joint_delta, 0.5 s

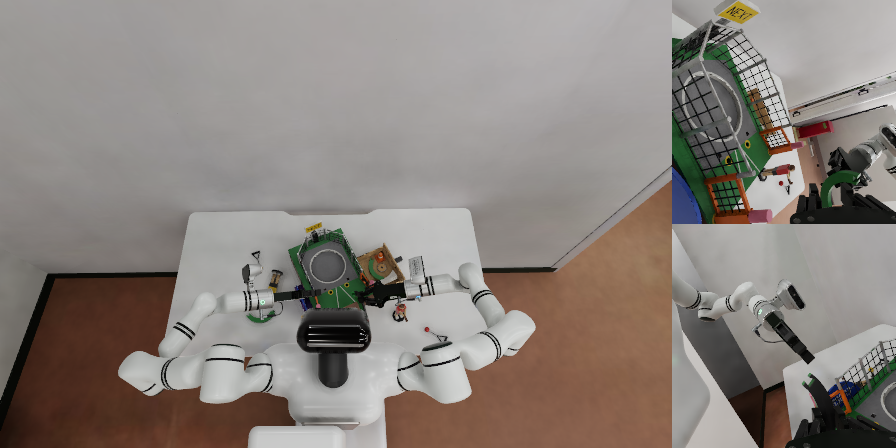R joints 21 77 -125 -70 -34 -75 91, 252 -82 266, -7 96 -27, 93 -4 -37, 16. L joints 0 -75 113 108 59 48 -172, 259 66 284, 23 -89 -39, -20 -43 88, 28. Camera -129 -25 1441, 48 2 -88, -1 -100 -2

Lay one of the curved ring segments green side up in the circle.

R497581517504563531530485 L492384462335399658689501
